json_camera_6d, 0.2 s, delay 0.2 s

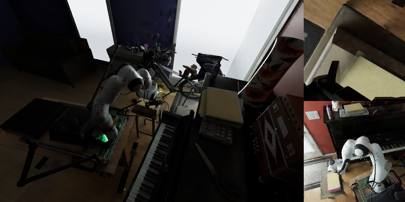R 1 80 1494, -3 71 70, -98 10 -15, 88. Camera 1102, 0 -71 -70
{"arm": {"position": [0.001, 0.080, 1.494], "rotation": [0.180, 0.695, -0.696, -0.983, 0.104, -0.151], "gripper": 0.088}}

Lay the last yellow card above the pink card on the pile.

{"arm": {"position": [0.007, 0.079, 1.497], "rotation": [0.177, 0.688, -0.704, -0.984, 0.125, -0.126], "gripper": 0.089}}
